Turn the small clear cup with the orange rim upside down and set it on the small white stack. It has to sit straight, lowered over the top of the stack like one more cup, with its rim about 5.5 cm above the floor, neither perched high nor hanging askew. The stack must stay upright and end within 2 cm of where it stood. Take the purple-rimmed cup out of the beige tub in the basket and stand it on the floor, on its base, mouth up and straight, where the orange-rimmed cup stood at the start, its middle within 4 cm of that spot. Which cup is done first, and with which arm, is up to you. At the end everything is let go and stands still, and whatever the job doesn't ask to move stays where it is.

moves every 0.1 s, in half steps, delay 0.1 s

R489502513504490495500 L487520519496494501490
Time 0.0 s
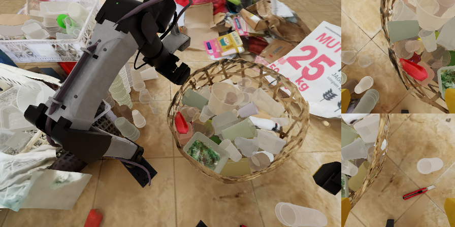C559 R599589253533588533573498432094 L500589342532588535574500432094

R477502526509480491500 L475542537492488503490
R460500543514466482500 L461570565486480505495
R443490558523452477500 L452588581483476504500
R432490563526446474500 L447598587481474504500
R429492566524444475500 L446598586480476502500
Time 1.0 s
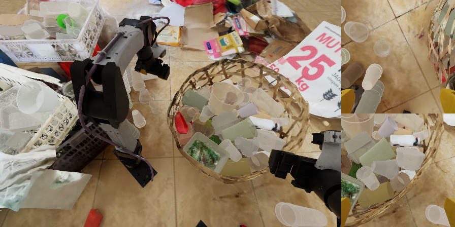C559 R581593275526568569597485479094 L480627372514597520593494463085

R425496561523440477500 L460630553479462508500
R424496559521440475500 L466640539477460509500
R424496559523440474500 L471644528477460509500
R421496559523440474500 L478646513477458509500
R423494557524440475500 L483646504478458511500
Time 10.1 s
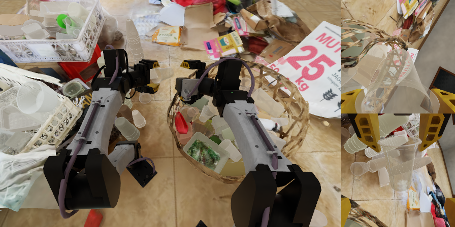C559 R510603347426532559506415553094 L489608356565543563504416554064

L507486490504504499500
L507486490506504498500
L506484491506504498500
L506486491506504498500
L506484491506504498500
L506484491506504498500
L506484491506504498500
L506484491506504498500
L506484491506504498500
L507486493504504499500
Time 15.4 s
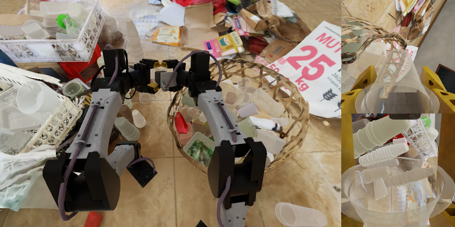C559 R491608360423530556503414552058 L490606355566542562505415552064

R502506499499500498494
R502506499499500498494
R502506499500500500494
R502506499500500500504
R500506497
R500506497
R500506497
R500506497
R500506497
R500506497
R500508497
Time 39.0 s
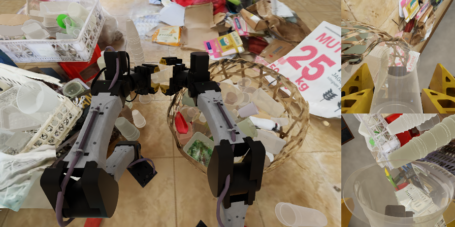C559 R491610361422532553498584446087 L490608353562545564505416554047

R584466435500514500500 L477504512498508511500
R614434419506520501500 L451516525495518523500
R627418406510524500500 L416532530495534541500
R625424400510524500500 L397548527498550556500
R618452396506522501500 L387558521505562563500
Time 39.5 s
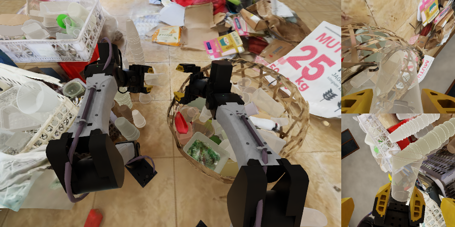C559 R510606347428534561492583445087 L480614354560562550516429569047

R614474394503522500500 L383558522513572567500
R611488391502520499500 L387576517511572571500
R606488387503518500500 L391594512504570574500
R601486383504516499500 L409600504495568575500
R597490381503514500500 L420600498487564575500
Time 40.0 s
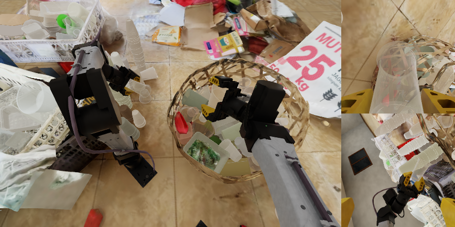C559 R536601327442533574482584448087 L459630357549584525562447557047

R595494383503512500500 L435600495483560576500
R594496384503512500500 L449602497480560576500
R591496383504510499500 L459594495482550567500
R588496383506510498500 L464588484479540560500
R585494385508508497500 L469562478482524540500
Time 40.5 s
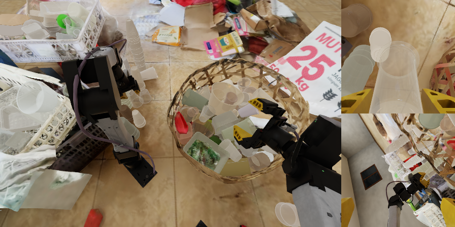C559 R561599305457534583472582451087 L452648359515599504594484531047

R583494386508508497500 L473536480487514527500
R566492403511504495500 L480520485493506517500
R556478423517500490500 L486518488495504511500
R524468458520494486500 L489516488496504508500
R507470485520490486500 L491516487495504506500
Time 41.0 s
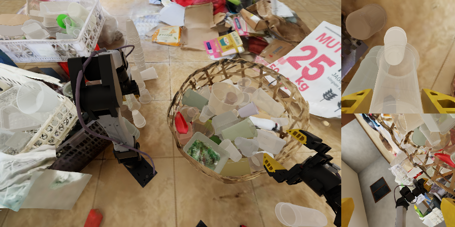C559 R581600283468535588464581454087 L449652358504600499597496525047

R493480497513488493500 L491516487495504506500
R493484497509492499500 L492516489495502506500
R496486498507494500500 L492516489495502506500
R496486498507496500500 L493516487495502506500
R496486498507496500500 L493516487496502505500
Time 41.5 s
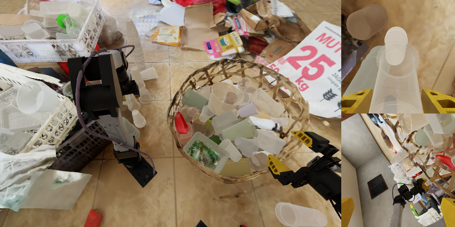C559 R580599283466534588468583455087 L449652358504600499597496524047

R496488498507496503500 L493516487496502505500
R496486498507496503500 L493516487496502505500
R496488498507496503500 L493516487496502505500
R496488498506496501500 L495514489496502505500
R496488498506496501500 L493510490496502505500
R496488498506496501500 L495508493
R496488498506498501500 L495508493
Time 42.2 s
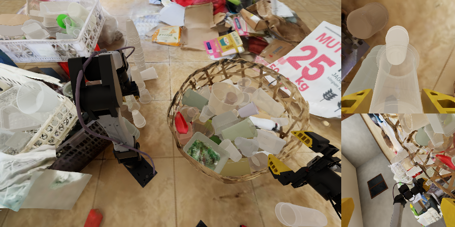C559 R580599283466534588468584456087 L449653357503600498597497524047

R496488498507498503500 L495508493
R496488498507498503500 L495508493
R495490496505498504500 L495508493
R495490496503496505500 L495508493
R495490496505496504500 L497508495
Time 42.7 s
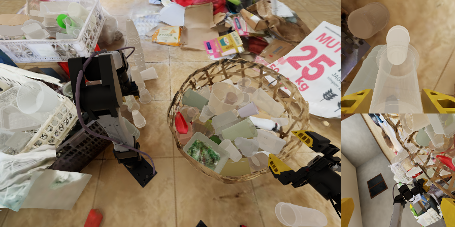C559 R581599283466534588469584456087 L448653356502600498597498524047

R495490496505496504500 L498506497
R496488498507498503500 L499504498
R496488498506498501500
R495490496505498504500
R495490496505498504500
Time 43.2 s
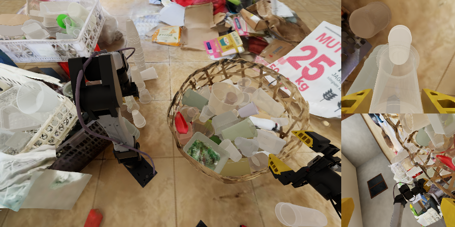C559 R581599283466533588469584456087 L448653356501600497597499523047

R495490496505496504500
R495490496505496504500
R495490496505498504500 L501512494504500499500
R495490496505498504500 L502520489507500500500
R493490497505496504500 L504522482509500499500
R495490496505498504500 L504514485514500500500
R495490496505498504500 L502516496514500500500
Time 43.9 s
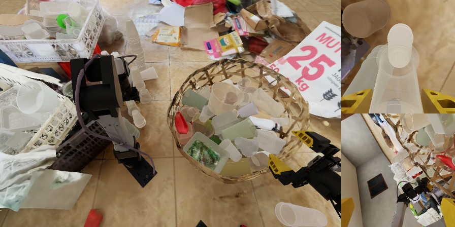C559 R581599283466533588469584456087 L449661354501600499597499523047

R495490496505496504500 L500524503512498499500
R495490496505498504500 L500542507506498498500
R495490496505498504500 L501556504
R493490497505498504500 L502566499
R493490497505496504500 L502566496
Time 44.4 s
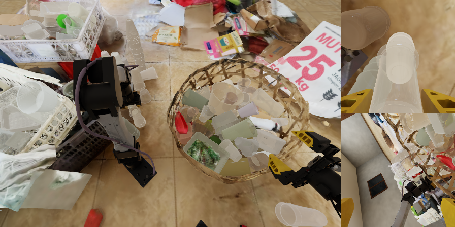C559 R581599283466533588469584456087 L448669355500600505597499522047

R493490497505496504500 L502554499
R493490497504496502500 L503546498
R493490497 L502534499
R495490496504496502500 L503528500
R495490496504498502500 L503520500
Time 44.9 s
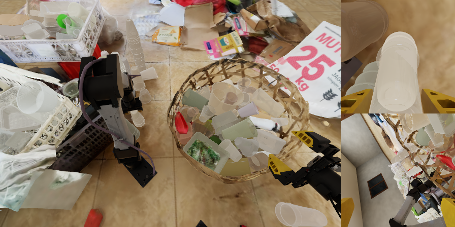C559 R581599283466533588468584456087 L448680355500600504597499522047

R496490498504498502500 L503516500
R496490498504498502500 L503510500
R496490498504498502500 L503504500
R496490498504498502500
R496490498506498501500
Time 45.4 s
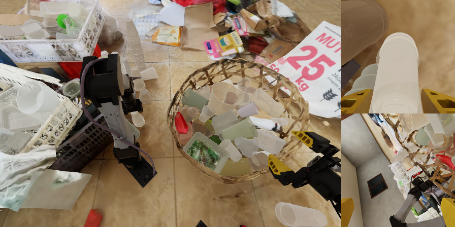C559 R580599283466533588468584456087 L448683355500600504597499523047

R496490498506498501500
R496490498504498502500
R496490498504498502500
R496490498504498502500
R496490498504498502500
R496490498504498502500
R496490498504498502500
R496490498504498502500
R496490498
R497492500
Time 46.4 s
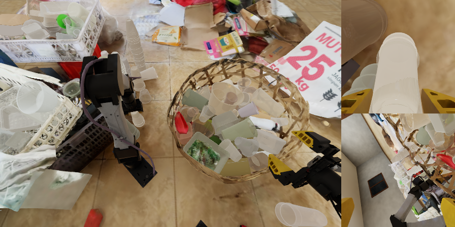C559 R580599283465532588468584456087 L448683355501600504597499523047

R497494500
R499494498
R499494498
R499496498
R499496498
R499496498
R499496498
R499496498
R497496500
R497496500
R497496500
R497496500 L500500500500500500530
R497496500 L500500500500500500530
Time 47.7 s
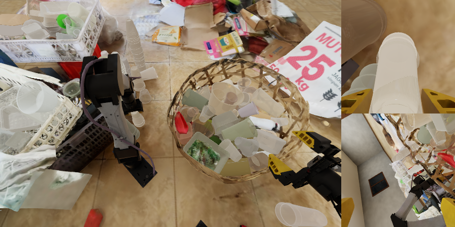C559 R580598283465532588468584457087 L449683355501600504597498523054

L500500500500500500515
hold
hold
hold
L500482500
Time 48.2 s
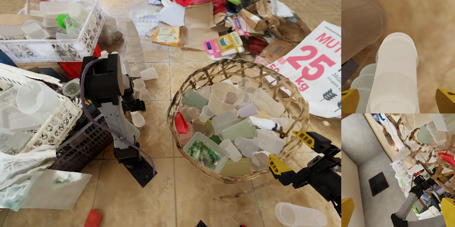C559 R580598283465532588468584457087 L449683355501600504597498523076

L500464500
L499424506
L495384521511500502500
L492344540522514499500
L491324546528526497500
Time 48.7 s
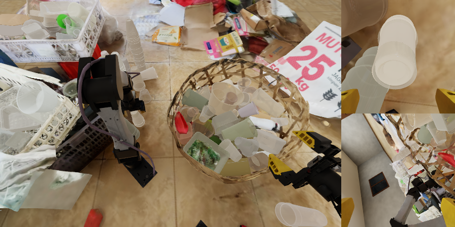C559 R580598283465532588468584457087 L450673350502600497597498523076

L499320540529544492500
L503320535530558491500
L535344532532572487500
L565366529536582484500
L602402523536588482500
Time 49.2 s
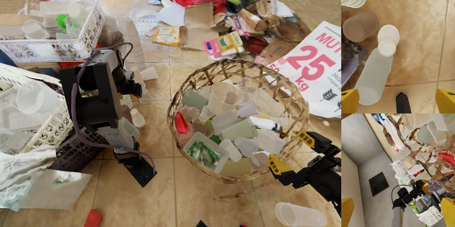C559 R580598283465532588468584457087 L452642354510599506599490495076

L632426519535590480500
L647440513532590480500
L651444512531588478500
L652442509533586477500
L653442508533584477500
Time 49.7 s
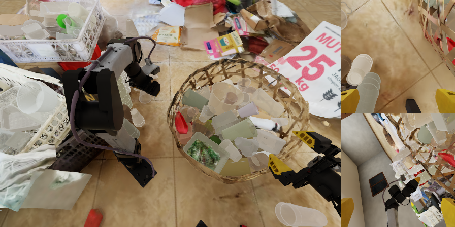C559 R580598283465532588468584457087 L478633356528596509579482441076

L656444512531584475500
L657450513530584476500
L656458512527584476500
L655462507527584476500
L655466507529584475500
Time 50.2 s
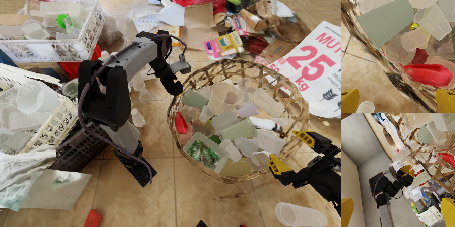C559 R580598283465532588468584457087 L512627358545589501528487405076

L657470506527586473500
L654480503527586473500
L653486501527586473500
L650498496526588474500
L650504496526588474500
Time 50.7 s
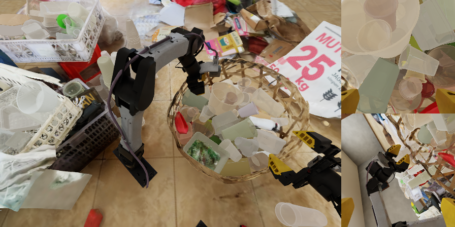C559 R580598283465532588468584457087 L540627360553584487479498402076

L630508496523578474500
L610508495521568475500
L566496497515546480500
L536486499513528483500
L516480498508514487500
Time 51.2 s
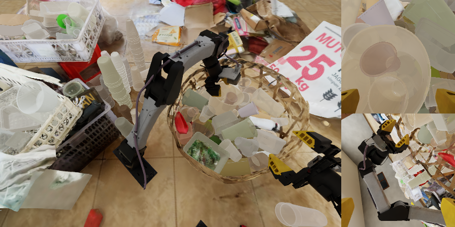C559 R580598283465532588468584457087 L562632360553581473442511419076

L513478498505510489500
L510480497501506492500
L510480497503506493500
L510486497503504493500
L510486497503504493500
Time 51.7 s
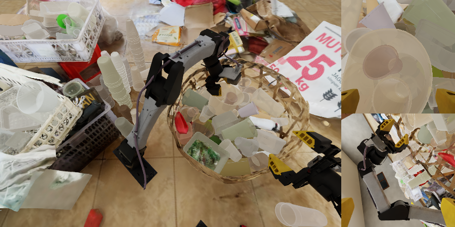C559 R580598283465532588468584457087 L563631360553580473440514421076

L509488496501504494500
L509488496501504494500
L509488496501504494500
L509488496501504494500
L509488496501504494500
L508488497501504494500
L508490497
L505494497
L503496498
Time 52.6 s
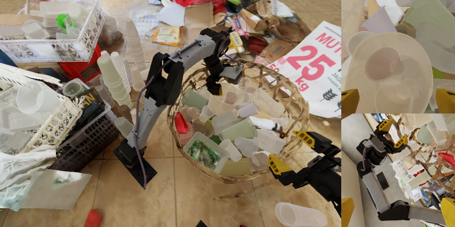C559 R580598283465532588468584457087 L564630360555579473439515422076

hold
hold
hold
hold
hold
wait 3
